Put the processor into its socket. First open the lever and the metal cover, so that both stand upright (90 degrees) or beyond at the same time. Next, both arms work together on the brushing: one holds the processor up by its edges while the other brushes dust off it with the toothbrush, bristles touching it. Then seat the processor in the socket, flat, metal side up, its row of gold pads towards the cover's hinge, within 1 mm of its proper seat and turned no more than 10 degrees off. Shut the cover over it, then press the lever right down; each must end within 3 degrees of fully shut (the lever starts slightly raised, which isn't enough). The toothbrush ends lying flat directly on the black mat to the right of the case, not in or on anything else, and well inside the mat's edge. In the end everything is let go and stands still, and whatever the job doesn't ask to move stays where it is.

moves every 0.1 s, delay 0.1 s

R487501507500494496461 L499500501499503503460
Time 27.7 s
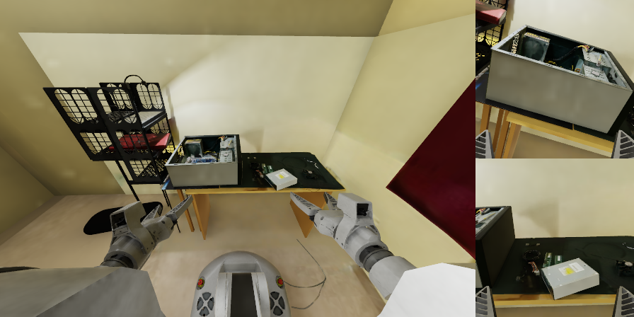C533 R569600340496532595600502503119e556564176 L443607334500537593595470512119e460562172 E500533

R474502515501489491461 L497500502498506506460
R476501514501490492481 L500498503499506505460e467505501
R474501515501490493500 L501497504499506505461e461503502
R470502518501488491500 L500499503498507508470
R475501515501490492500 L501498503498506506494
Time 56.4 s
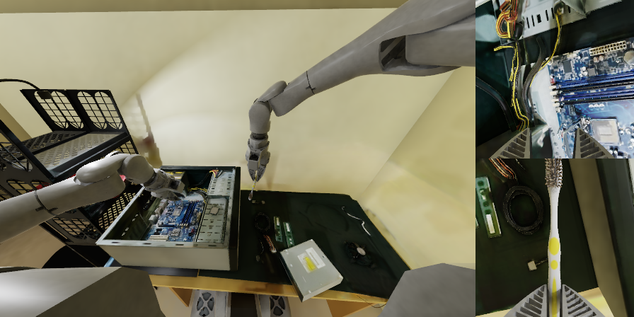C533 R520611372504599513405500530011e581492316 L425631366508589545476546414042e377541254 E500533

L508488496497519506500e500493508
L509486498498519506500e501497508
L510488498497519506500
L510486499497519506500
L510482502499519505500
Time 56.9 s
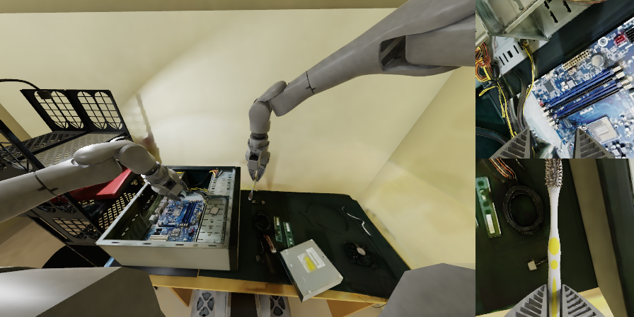C533 R520611372504599513405500530011e581493316 L431627361512593534443534425042e377537259 E500533

L511484501499520504500
L511486498498520505500
L512486499498519505500
L513485501498519505500e504476526
L514480502499519505500
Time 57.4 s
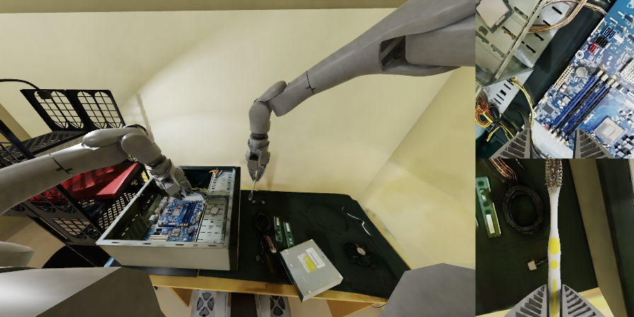C533 R520611372504599513405500530011e581493316 L437624357514597522418524447042e378534268 E500533

L517471505501519505500
L523473501501519505500
L526473501501519505500
L529475501501520505500
L530475501502520505500
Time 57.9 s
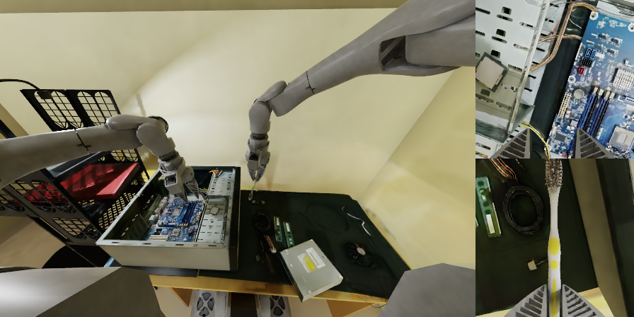C533 R520611372504599513405500530011e581493316 L448620350511599510404513476042e382520283 E500533

L531479498501520504500
L532483495499521504500
L531486493498521505500
L530487491499520505500
L527492492499520505500
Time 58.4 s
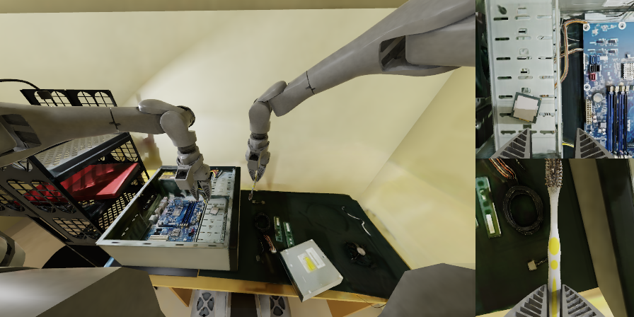C533 R520611372504599513405500530011e581493316 L463614345505600503401505510042e393509298 E500533

L524498491497520506500e536480528
L517509494498513504500e527487520
L512513500501505501500
L505513500
L502513498
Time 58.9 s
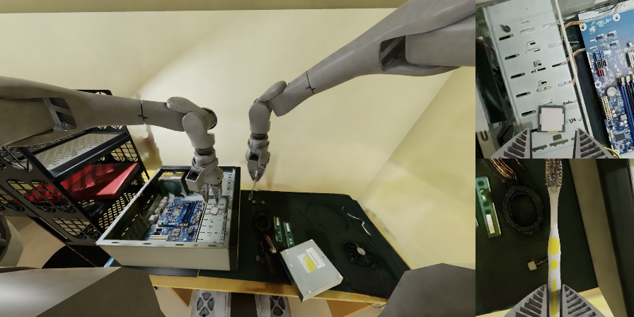C533 R520611372504599513405500530011e581493316 L472616342499600500405499530042e404503308 E500533

L500513499e508491503
L500513499e510486503
L501504507
L500504505
L499506503
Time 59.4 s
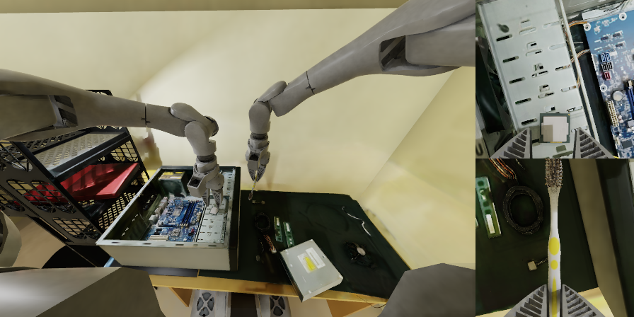C533 R520611372504599513405500530011e581493316 L472621341500600500405500531042e407501309 E500533

L499507501e509488503
L499508501e511486503
L501501508
L500501505
L499501503
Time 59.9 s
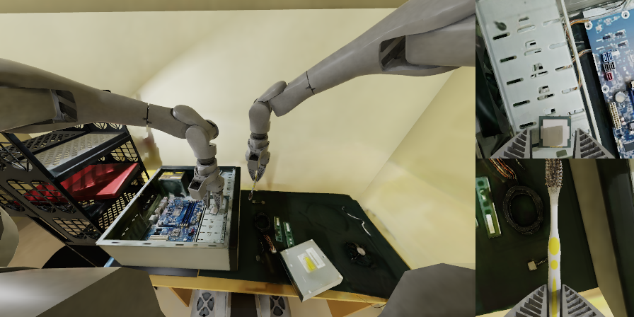C533 R520611372504599513405500530011e581493316 L472624341500600500405500531042e409498309 E500533

L499501502
L499501502
L499501502
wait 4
L500504501
L500507501
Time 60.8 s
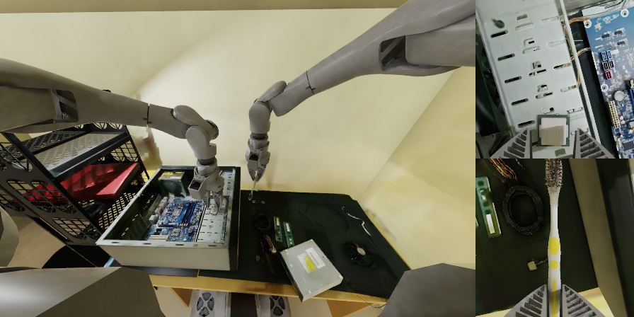C533 R520611372504599513405500530011e581493316 L472625342499600500405499531042e409498310 E500533

L500508499
L500507499e506496502
L500506499e507494502
L502502503
L501503502
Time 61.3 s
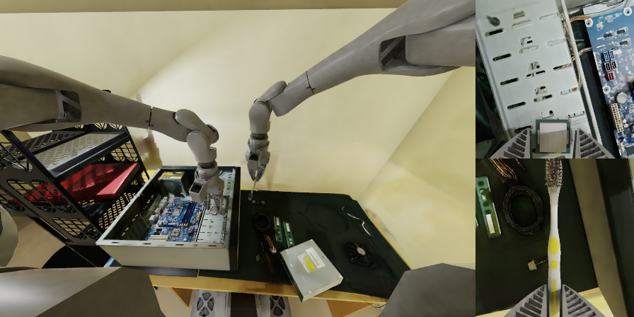C533 R520611372504599513405500530011e581493316 L472628341499600500405499531042e411498311 E500533

L500504500
L500505499
L500503499
hold
hold
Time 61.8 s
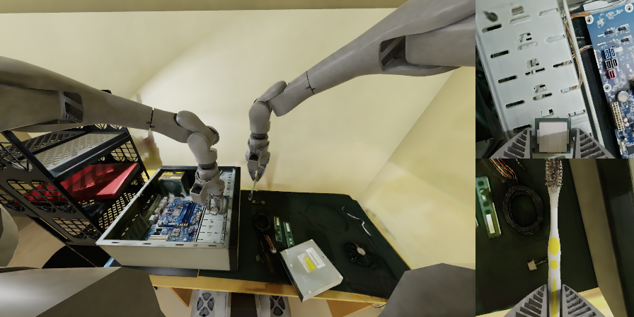C533 R520611372504599513405500530011e581493316 L472629342499600500405499531042e411498311 E500533

hold
L500501499500500500495
L500501500500500500495
L500501500500500500490
L500500499500500500490
L500500500500500500490
L500500500500500500495
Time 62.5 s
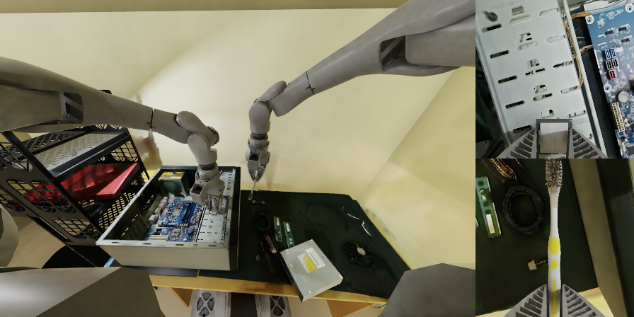C533 R520611372504599513405500530011e581493316 L472630342499600500405499531028e411498311 E500533

hold
hold
L500490500500500500507
L500480500
L501474499503501499500
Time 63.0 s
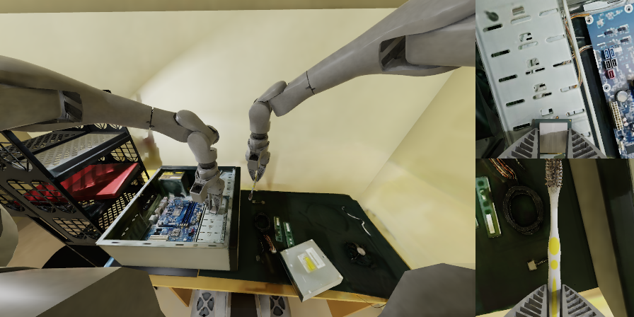C533 R520611372504599513405500530011e580493316 L472628342499600500405499530026e410497310 E500533

L503473499507501497500
R486501499 L505473500514500495500
R472502499 L504473501518499494500e465488466
R465503499 L505473498519499493500e464493463
R465504499 L507471500520500492500
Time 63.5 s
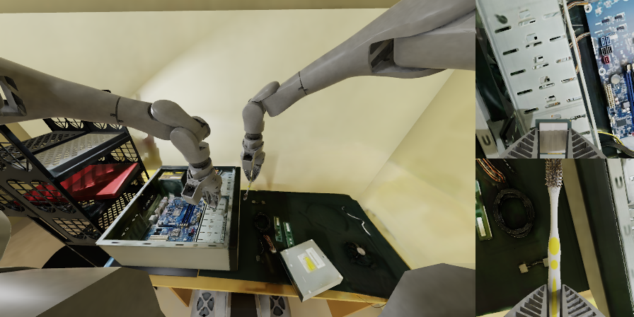C533 R513611372504599513405500530011e576494318 L473616341505598520405498531026e399493299 E500533

R464505499 L506471497519500492500
R464505498 L505473496518499493500
R467504498 L504484497510499496500
R472503498 L502494497503499498500
R478503499
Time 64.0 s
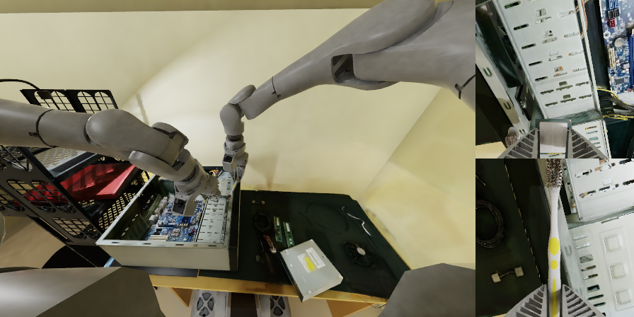C533 R496613371504599513405500530011e563499321 L475605341514588546405499530026e386497285 E500533

R487502499 Le504488500
R489502499 Le505486501
R488501499 L502492507
R488501499
R491501499 L499503498
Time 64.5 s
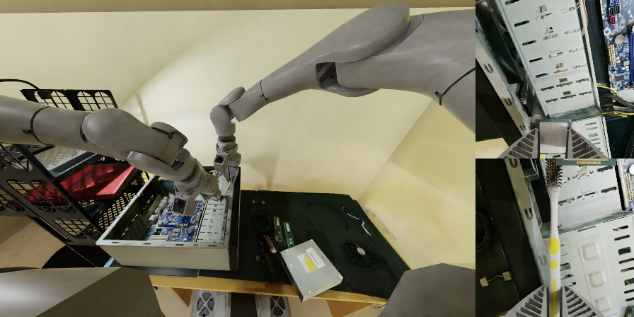C533 R489613371504599513405500530011e557501322 L475605341514587547405499530026e387494285 E500533

R492501499e491496498 L499502499
R493500499e491495498 Le506486500
R493498501 Le506485500
R493499501 L500495505
R493500500
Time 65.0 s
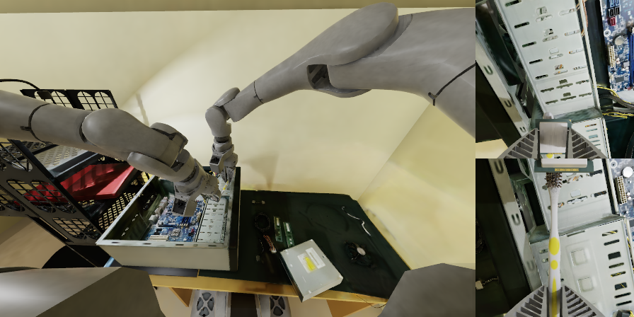C533 R486614371504599513405500530011e553501322 L475605341514587547405499530026e388491285 E500533

R495500498 L499502499
R497500498
R499500498 Le504491500
R499500498e498495499 Le503492500
R499500498 L500497502
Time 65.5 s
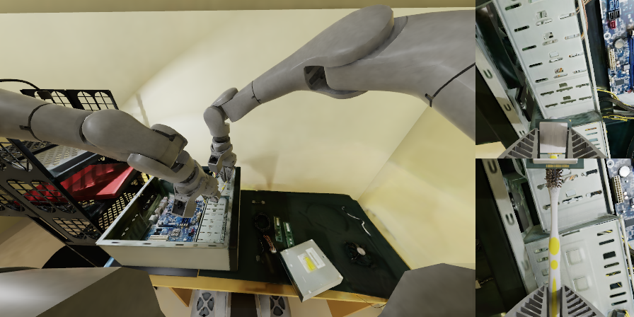C533 R485614371504599513405500531011e552502321 L475605340514588546405499530026e389490285 E500533

R498498501
hold
hold
hold
hold
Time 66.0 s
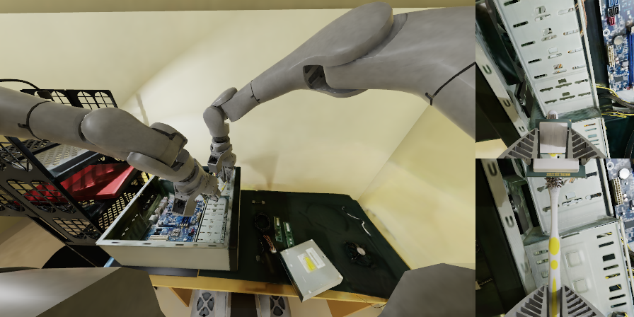C533 R484614371504599513405500530011e551501321 L475605341514587547405499530026e389489285 E500533

hold
hold
R500498498
R499495495
R500494498
R500493503
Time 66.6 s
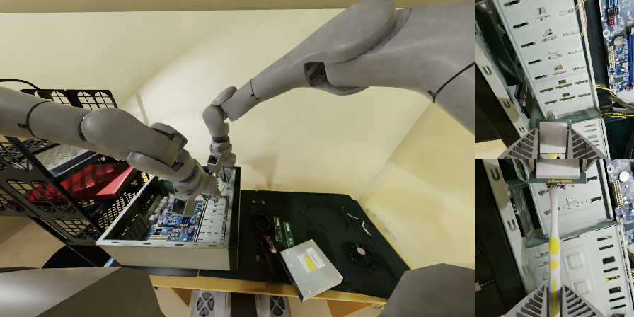C533 R484613370504599513405500530011e551500321 L475605341514587547405499530026e389489285 E500533

R501493506
R502493507
R502494506e499495499
R502495506e499495499
R501494507
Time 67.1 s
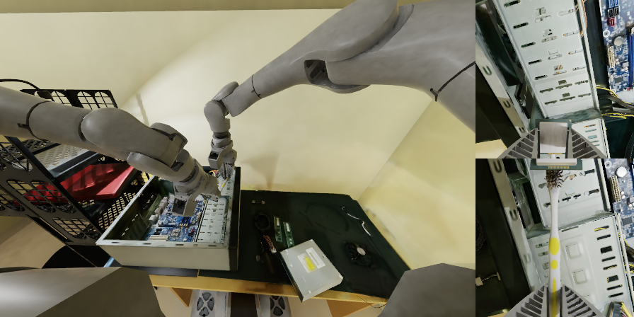C533 R485610372504599513405500530011e551499321 L475605341514587547405499530026e389489285 E500533

R502494506
R501503498
R499511491
R497510487
R497506487
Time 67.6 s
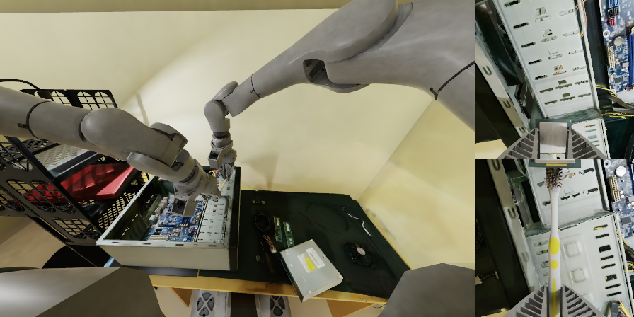C533 R484611372504599513405500530011e551499320 L475605341514587547405499530026e389489285 E500533

R499499496
R501494503
R502492506
R502493506
R502494507
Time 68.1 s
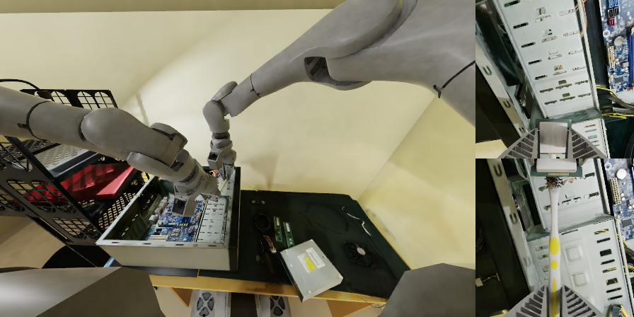C533 R485610371504599513405500530011e551498320 L475605341514587547405499530026e389489285 E500533

R502494507
R502495506
R502496505
R499504497
R497512489
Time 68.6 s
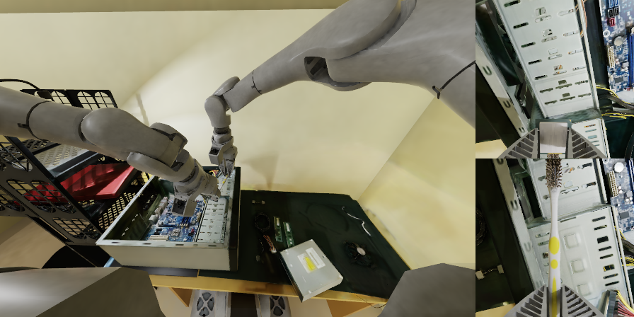C533 R485607374504599513405500530011e551498320 L475605341514587547405499530026e389489285 E500533

R496511487
R497506488
R499499496
R501494503
R502492507
